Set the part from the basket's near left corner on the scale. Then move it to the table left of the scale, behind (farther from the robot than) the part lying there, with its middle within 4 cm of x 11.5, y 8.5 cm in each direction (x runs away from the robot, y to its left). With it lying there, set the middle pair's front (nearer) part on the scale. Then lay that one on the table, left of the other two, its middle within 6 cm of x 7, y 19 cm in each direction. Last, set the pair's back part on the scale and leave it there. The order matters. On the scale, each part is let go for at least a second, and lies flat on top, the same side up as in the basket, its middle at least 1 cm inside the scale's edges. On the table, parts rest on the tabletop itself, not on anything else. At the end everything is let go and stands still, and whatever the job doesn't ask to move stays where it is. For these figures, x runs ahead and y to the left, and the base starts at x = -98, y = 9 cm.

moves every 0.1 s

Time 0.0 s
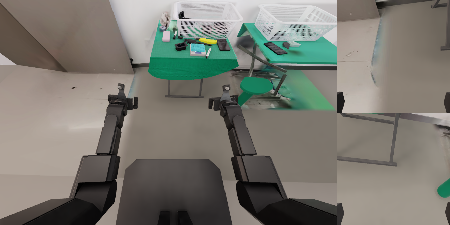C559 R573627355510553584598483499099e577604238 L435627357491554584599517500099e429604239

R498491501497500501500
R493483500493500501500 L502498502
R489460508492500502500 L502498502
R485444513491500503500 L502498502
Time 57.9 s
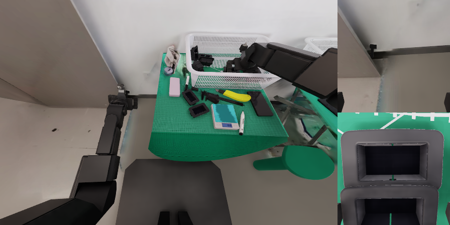C560 R596602374501595531600499498099e619532290 L439624349490554584599517502099e435601232

R496504499
R497503500
hold
hold
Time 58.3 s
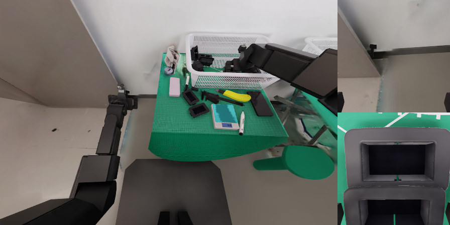C560 R595603374501595530600500498099e619532291 L439624349490554584599517502099e435601232

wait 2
R500500500499499500495
R500500500500499500495
R500499501500500500495
R500500500500500500495
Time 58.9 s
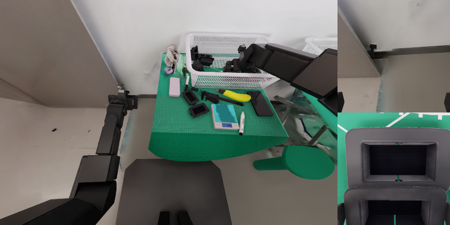C560 R595603374501595530600500499092e619532291 L439624349490554584599517502099e435601232

R501499500500500500495
R501499500500500500495
R501499501500500500495
R501499500500500500495
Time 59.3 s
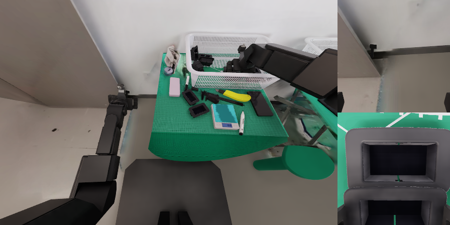C560 R595603374500595530600500499084e619532291 L439624349490554584599517502099e435601232

R501499500500501500495
R500499500500501500495
R500499501501500500495
R500499500501500500495
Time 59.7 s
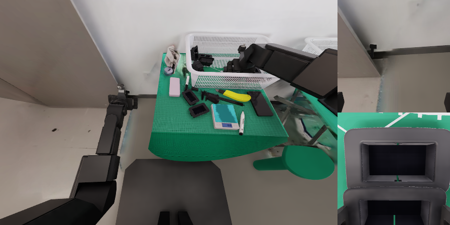C560 R595603374501595530600500499081e619532291 L439624349490554584599517502099e435601232

R500500499500500500495
R501495499500500500508
R501491499
R502482500
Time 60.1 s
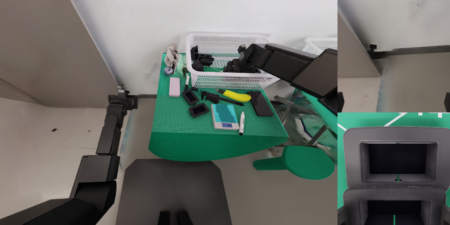C560 R594603373501596529600500499081e619532291 L439624349490554584599517502099e435601232

R502473502
R501464504
R506457505503500499500
R509469504503501499500
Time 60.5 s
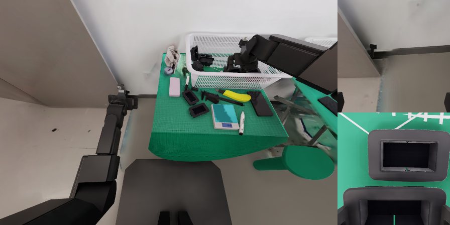C560 R592594373500596528600500500081e620528291 L439624349490554584599517502099e435601232

R509483503
R507492500
R508492500
R508493500
R509493500
R508493500
R509493500
R508493500
R508492500
R508493500
R509493500
R509493500
R509493500
R509493500
R509493500
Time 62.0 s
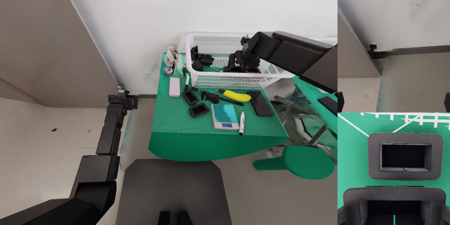C560 R593593373500596528600500500081e621527290 L439624349490554584599517502099e435601232

R507493501
R502494502
R500496502
hold
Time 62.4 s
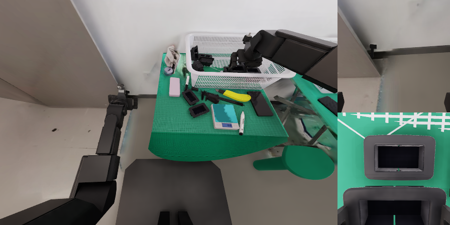C560 R594592374501596529600500499081e621526290 L439624349490554584599517502099e435601232

hold
hold
R500488500500498500500
R500477499
R501458500501496500500
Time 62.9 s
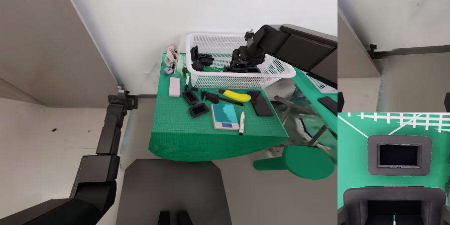C560 R594586373500596528600500501081e623523289 L439624349490554584599517502099e435601232

R500449498501493500500
R496447490502492500500
R491451481502491500500
R486469472501491500500
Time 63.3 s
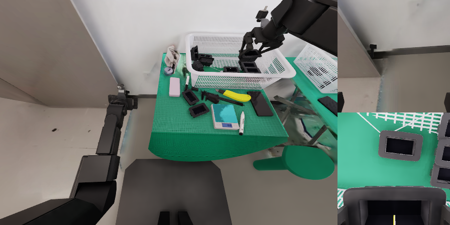C560 R593567368498596529599499511081e628515284 L439624349490554584599517502099e435601232

R483481470500492500500
R481489467499492501500
R481493467500492501500
R482495466500493500500e511490485
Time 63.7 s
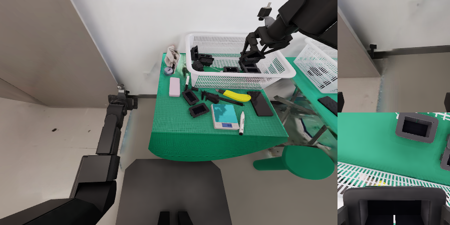C560 R587562355495596528598500520081e633513278 L439624349490554584599517502099e435601232

R482498464500493500500e510490486
R483500464500493499500
R482503463498493500500
R481504462498493500500
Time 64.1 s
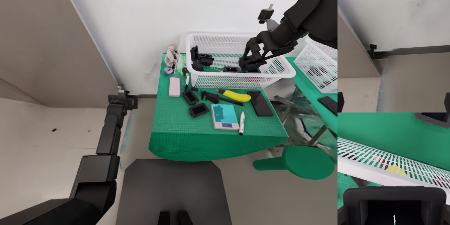C560 R581560343493596528596499527081e637510272 L439624349490554584599517502099e435601232

R482508462498493500500
R483511461498492500500e506495490
R484513461498493500500e505495491
R486516463498492499500
